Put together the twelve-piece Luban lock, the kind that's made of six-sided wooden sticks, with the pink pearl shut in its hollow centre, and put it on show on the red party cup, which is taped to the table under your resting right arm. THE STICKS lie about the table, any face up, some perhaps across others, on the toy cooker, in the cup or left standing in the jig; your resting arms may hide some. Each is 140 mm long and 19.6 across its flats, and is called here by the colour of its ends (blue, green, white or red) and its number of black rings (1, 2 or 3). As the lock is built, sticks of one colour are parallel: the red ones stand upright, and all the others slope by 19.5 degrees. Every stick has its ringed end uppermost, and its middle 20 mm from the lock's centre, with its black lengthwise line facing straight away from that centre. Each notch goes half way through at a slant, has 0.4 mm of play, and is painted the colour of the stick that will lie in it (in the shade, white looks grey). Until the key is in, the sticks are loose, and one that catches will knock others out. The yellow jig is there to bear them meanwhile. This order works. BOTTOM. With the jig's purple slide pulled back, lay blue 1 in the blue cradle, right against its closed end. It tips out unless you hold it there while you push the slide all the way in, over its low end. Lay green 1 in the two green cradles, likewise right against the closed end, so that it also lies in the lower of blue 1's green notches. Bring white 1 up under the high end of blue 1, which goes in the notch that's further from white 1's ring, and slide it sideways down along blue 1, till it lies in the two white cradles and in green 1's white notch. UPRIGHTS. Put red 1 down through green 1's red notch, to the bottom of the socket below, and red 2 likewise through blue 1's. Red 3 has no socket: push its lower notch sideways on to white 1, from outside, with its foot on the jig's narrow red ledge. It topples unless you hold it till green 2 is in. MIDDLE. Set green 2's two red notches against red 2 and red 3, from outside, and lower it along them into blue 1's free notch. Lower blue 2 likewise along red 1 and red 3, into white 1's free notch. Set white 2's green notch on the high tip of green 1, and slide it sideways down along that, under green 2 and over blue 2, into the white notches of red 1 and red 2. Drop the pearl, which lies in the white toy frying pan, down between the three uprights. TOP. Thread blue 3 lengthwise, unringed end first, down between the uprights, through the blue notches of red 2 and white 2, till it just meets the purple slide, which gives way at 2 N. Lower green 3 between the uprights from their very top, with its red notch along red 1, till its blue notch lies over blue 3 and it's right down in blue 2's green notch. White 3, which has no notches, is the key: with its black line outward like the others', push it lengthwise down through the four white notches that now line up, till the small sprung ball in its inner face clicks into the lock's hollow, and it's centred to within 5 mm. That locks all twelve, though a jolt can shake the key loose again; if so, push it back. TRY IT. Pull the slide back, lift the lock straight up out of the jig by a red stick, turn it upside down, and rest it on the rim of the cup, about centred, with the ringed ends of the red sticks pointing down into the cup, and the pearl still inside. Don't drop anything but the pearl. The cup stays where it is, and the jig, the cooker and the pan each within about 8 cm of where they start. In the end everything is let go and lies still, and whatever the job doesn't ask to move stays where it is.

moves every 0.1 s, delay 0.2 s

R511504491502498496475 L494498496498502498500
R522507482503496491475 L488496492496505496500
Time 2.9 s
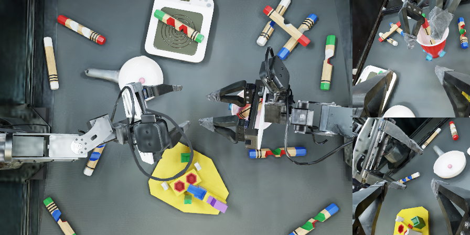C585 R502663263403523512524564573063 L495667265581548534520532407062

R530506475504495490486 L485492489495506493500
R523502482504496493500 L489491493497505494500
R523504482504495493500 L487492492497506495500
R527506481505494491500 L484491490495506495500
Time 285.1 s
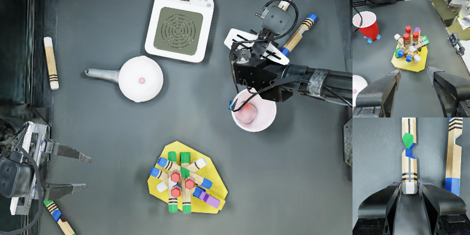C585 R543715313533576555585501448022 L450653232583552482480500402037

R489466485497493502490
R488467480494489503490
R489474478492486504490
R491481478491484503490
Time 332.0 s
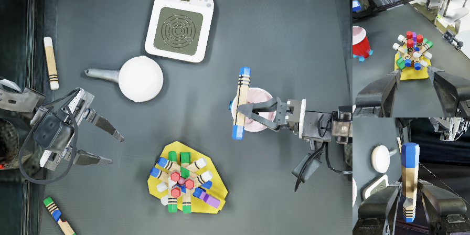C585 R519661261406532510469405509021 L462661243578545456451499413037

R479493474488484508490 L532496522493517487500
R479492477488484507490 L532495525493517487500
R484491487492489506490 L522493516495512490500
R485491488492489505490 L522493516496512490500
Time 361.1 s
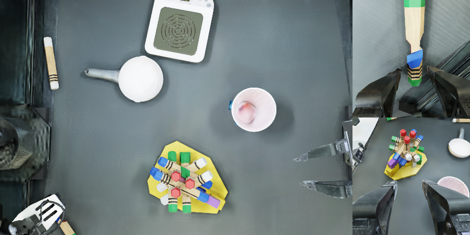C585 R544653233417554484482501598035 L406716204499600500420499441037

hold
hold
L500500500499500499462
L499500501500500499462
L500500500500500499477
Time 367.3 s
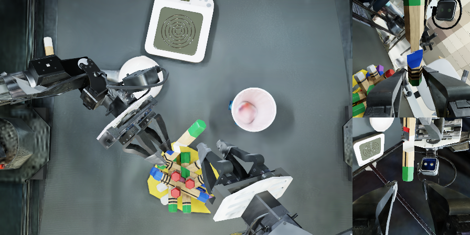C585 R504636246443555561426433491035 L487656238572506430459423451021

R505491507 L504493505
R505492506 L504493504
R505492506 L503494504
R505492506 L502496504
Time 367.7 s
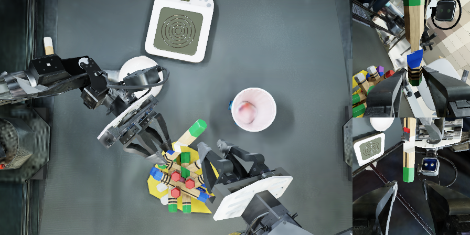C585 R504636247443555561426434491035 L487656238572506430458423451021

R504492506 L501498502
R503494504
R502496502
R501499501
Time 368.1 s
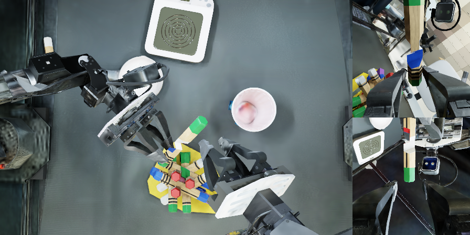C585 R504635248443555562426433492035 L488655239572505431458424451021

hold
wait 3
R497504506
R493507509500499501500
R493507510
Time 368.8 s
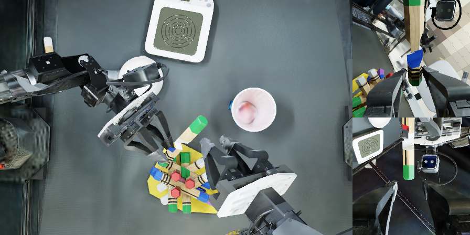C585 R505634248443554562427432492035 L488654239572504431458424451021

R493507508
R493507506
R493508505
R494508504
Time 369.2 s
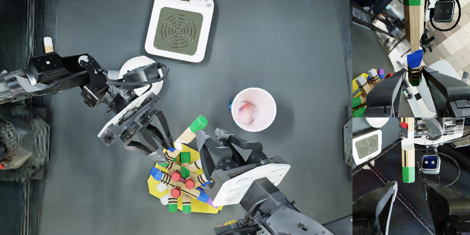C585 R503635252442553562428431492035 L488654239572504431458424451021

R494508503
R493510502
R492511504
R493511503
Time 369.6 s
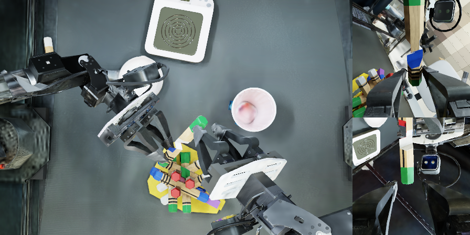C585 R502636253442553561428431492035 L488654239572504431458424451021

R495509502
R496507500
R497507499
R497507498
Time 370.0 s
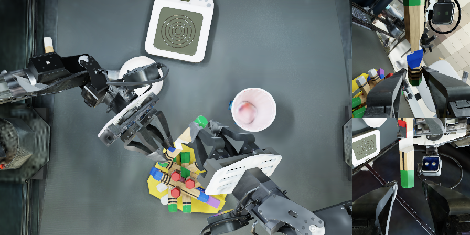C585 R500637255442553561428431492035 L488654239572504431458424451021

R497507499
R498505499
R499502500
R499502500
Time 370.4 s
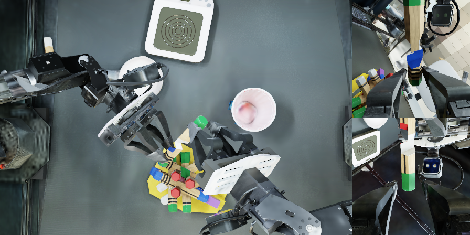C585 R500638254442553561428431492035 L488654239572504431458424451021

hold
hold
hold
hold
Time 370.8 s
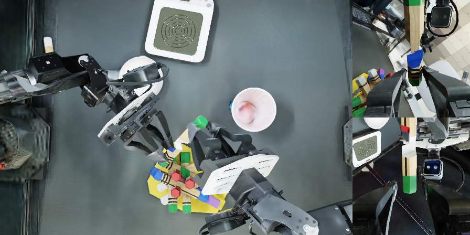C585 R500639254442554561427432491035 L488654239572504431458424451021

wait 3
R500499500500499500465
R500499500500499500465
R500500500501500500479
R500500500501500500481
R501499500501499500481
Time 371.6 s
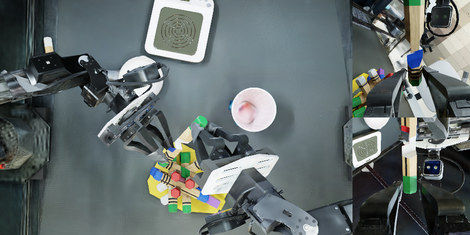C585 R499639254442554561428432492019 L488654239572505431458424451021

R500500500501500500481
hold
hold
hold
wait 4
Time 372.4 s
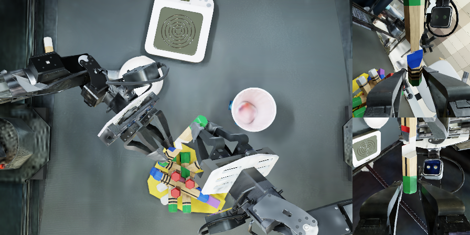C585 R499639255442553562428432491019 L488654239572504431458424451021

L500500500500500500515
L500500500500500500515
L500500500500500500512
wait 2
R500502499
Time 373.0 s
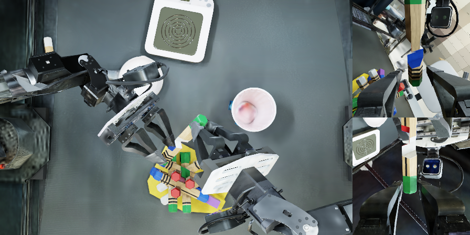C585 R499638255442553562428431491019 L488654239572504431458424451035

hold
L498499499
L496498498
L490497506500500499500
L483497512
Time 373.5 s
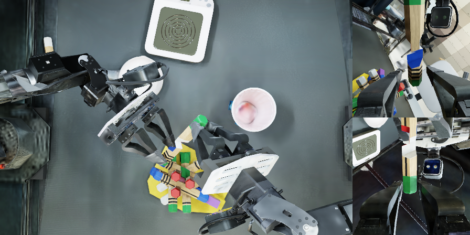C585 R499639255442553562428432491019 L488654239572504431458424450035

R500498500 L479500518501497499500
R499498499 L478500520503495499500
R498499498497499500490 L480502512505492498500
R497500497494498499490 L483502505507489496500
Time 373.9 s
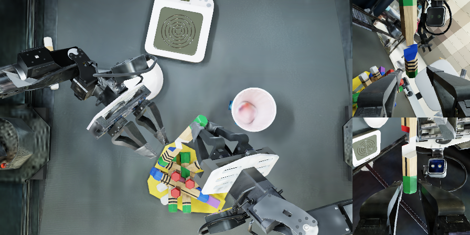C585 R500639255442553562428432491019 L483653243573504432457426449035

R495505495489495495490 L487503499508487496500
R494508495485494493490 L490503496509487496500
R495510496482495492490 L491504494509488496500
R495512496481495491490 L491504494509488496500
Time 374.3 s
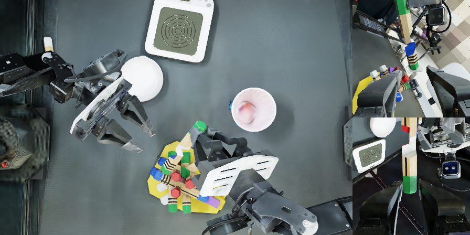C585 R499641252443561554424435493019 L478653246582506443460434436035

R495514494481494491490 L490505495510488497500
R494514493481494491490 L490505495510488497500
R494514493480494491490 L489505495511489498500
R494514492480494491490 L489507495511489499500
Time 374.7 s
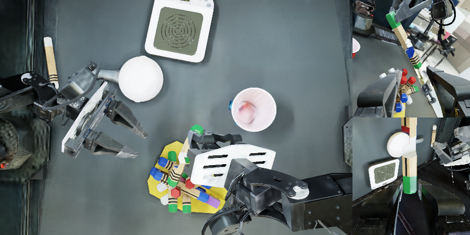C585 R498647250448578535417445500019 L475652244590507457467447422035

R494513492480495491490 L488507495511490499500
R494513492480495491490 L487508494511491499500
R494512491480494491490 L486508494512491500500
R495512492480494491490 L485508494513491501500
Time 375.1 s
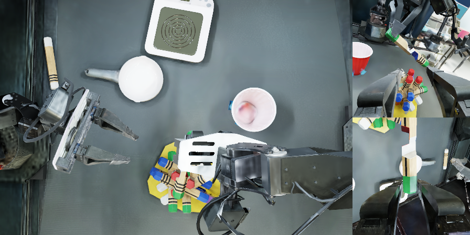C585 R497653247458590513410457505019 L471651243595507470475462411035

R495511492480494491490 L484509491513493504500
R495511492480494491490 L482509490513494506500
R494511492480494492490 L481510489513496509500
R495511492480493492490 L479511488512498512500
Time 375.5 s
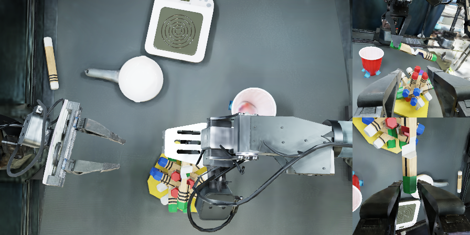C585 R496659245470595489405471506019 L466651240598510482485480403035

R495510491480493491490 L480510489511500514500
R495509492480494491490 L481506489510502515500
R495509492480494491490 L484504490509504516500
R495509492480493492490 L485505490506505518500
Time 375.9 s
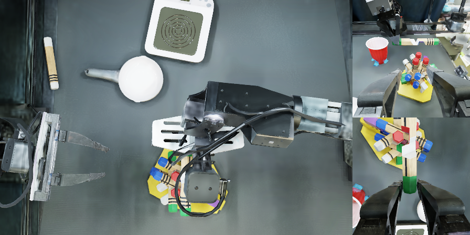C585 R494665242484593466401484504019 L458653237596524488489493401035

R496509492481494493490 L487504490503505517500
R496508494484495494490 L489503490502505515500
R496506494487496496490 L492502491502505512500
R497500497492497499490 L497501495501503507500
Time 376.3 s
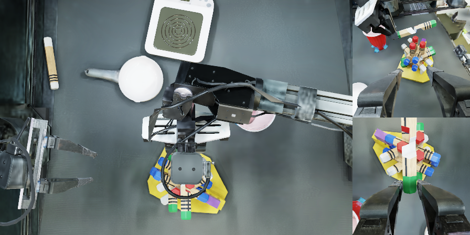C585 R493671239499585447400498499019 L452653234590542486484500401035

R498499498495498501490 L500502497501501505500
R499499499497499502490 L501502498501500504500
R499500500497500502490 L502502498501501504500
R499502500497500501490 L502502498501501503500
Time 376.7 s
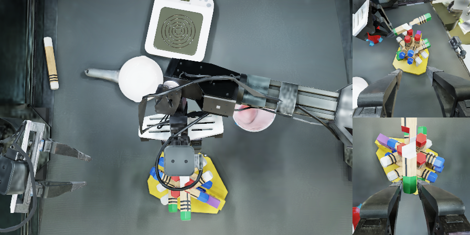C585 R493675238504580441400502496019 L450653233586549483481500402035

R500504500497500501490 L502503499501500503500
R501503499497499501490 L502503500501500503500
R501501500 L503502500
L503502500
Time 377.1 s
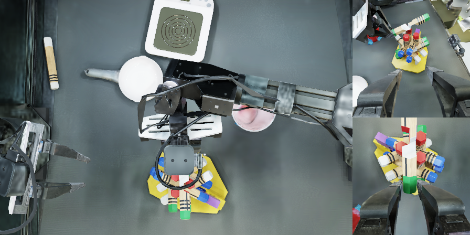C585 R492677238503580440400501496019 L449653232584551483480500402035

R501498501 L504501500
R501497500 L504502500
R501496500 L503502500
R501496500
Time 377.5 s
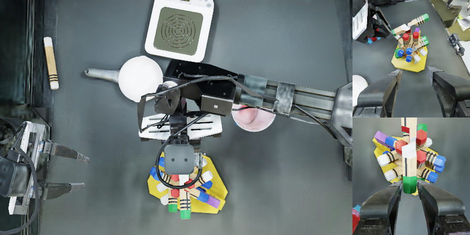C585 R492677238503580440400501495019 L450653232584552483480500402035

R501497500
R500498500
R500498500
R500498499
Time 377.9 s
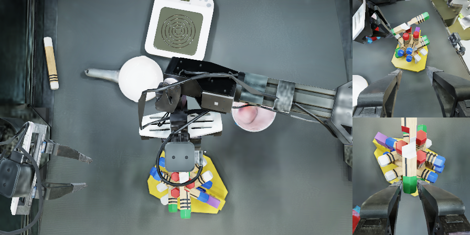C585 R492677238503579438400500496019 L450654232583552483480500402035

hold
R500498500
hold
R500502500
R500505500
R500504500
R500504500
R500507500499501499490
R500505499
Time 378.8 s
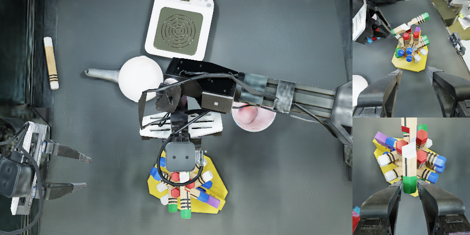C585 R493678238503579438400500495019 L450654232583552483480500402035

R500503500
R500503500
R499503500
hold
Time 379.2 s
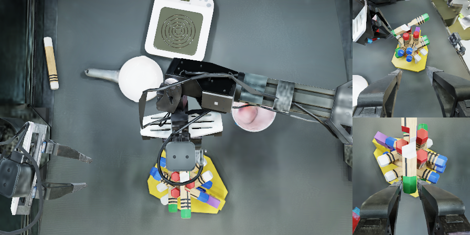C585 R493679238503578438400501496019 L450654232583552483480500402035

hold
R500502500
hold
R500502500
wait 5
R500502501
R500503500
R500504500
R500505500
R500506501
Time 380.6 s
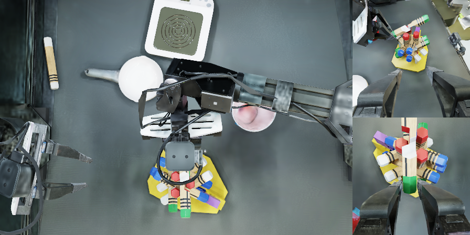C585 R493680238503578438400501496019 L450654232583552483480500402035

R500506500
R499506500
R499505500
R500505501
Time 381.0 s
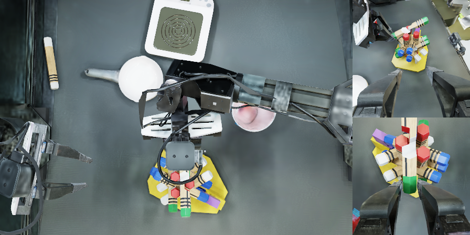C585 R493682238503578438400501496019 L450654232583552483480500402035

R500506500
R500504500
R500502500
hold
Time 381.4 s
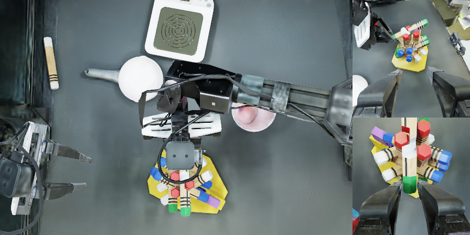C585 R492684238503578437400501496019 L450654232583552483480500402035

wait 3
R500502500
R500504500
R500505500
R500507500
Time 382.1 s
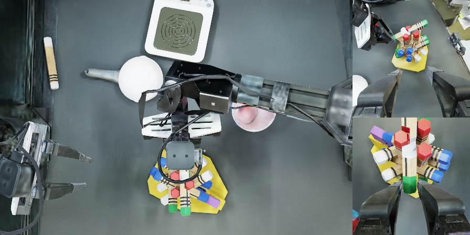C585 R492684238503578438400501496019 L450654232583552483480500402035

R500507500
R500506500
R500507500
R500507500
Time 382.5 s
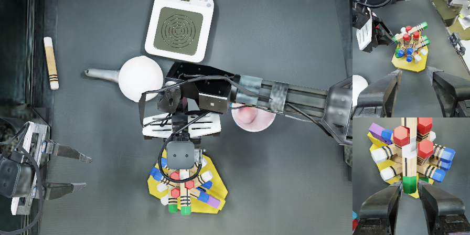C585 R492687238503578438400501496019 L450654232583552483480500402035

R500507500
R500506500
R500506500
R500507499
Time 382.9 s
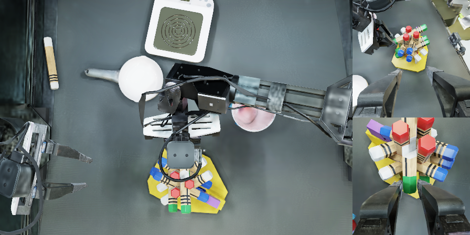C585 R492689238503578438400501496019 L450654232583552483480500402035

R500507500
R500506499
R501504499
hold
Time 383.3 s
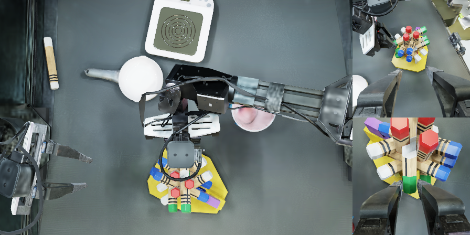C585 R492691238503578438400501496019 L450654232583552483480500402035

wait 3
R500502500
R500505499
R500506500
R500507499
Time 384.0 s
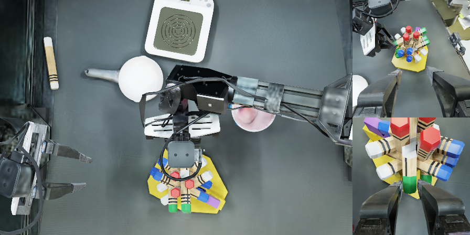C585 R493693238503578438400501496019 L450654232583552483480500402035

R500507499
R500507499
R500504499
hold
